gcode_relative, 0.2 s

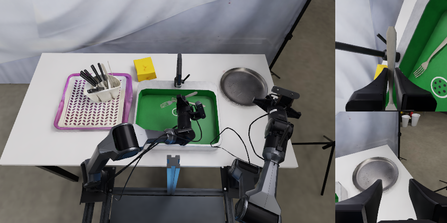R 240 -422 288, 77 -39 -50, -44 -90 1, 39. L 328 -80 154, 95 -5 -32, -32 -30 -90, 10. Camera -170 3 974, 47 -1 -88, -2 -100 0

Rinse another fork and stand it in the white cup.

T1 G91 G1 X0.0 Y0.0 Z0.0 A0.0 B0.0 C0.0 S40.4
T2 G91 G1 X1.0 Y22.8 Z-12.7 A1.2 B3.9 C0.8 S0.0
